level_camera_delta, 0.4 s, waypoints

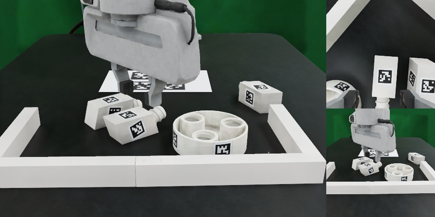R -35 191 512, 0 100 0, -65 0 76, 47. Camera 257, 0 39 92, 100 1 0

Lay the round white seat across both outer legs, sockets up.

R553502490500448500500
